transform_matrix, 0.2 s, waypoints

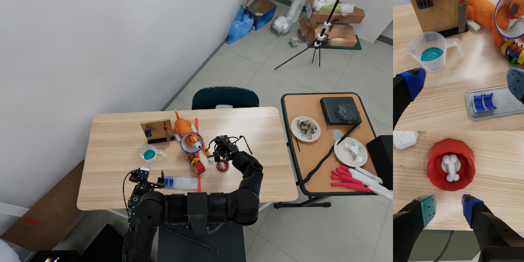R 302 -141 78, -15 -10 -98, 19 -98 7, 28. L 223 216 202, 86 -18 -47, -21 -98 0, 88. Camera -122 -6 1276, 46 1 -89, -2 -100 -1
right matrix: 0.971 0.188 -0.146 0.302 0.175 -0.980 -0.098 -0.141 -0.161 0.070 -0.984 0.078; gripper: 0.028
left matrix: 0.463 -0.208 0.862 0.223 -0.100 -0.978 -0.182 0.216 0.881 -0.002 -0.473 0.202; gripper: 0.088

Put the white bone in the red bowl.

right matrix: 0.974 0.185 -0.134 0.304 0.173 -0.980 -0.098 -0.141 -0.150 0.073 -0.986 0.080; gripper: 0.027
